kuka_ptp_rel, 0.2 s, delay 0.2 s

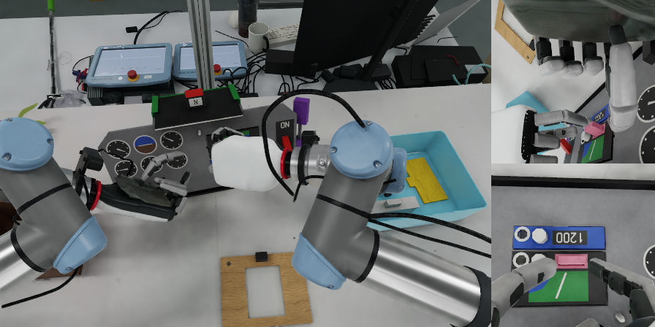R joints 41 -50 95 -202 -106 176, 637 -39 143, 64 15 -76, -20 98 2, 35, tips -6 80 237, -4 136 227, -24 81 150, -42 83 144, -64 89 139. L joints -45 -132 -93 36 131 266, 620 77 145, 74 -65 -14, -39 -26 -88, 39, tips 5 82 233, 1 144 224, 19 91 151, 38 92 152, 53 88 141. Camera 216 -44 794, 53 -4 -85, -6 -100 1

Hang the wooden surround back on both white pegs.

R: PTP_REL {A1 -0.05, A2 -0.16, A3 0.38, A4 -0.22, A5 0.05, A6 -0.02}
R: GRIP(44.6)
L: GRIP(45.1)
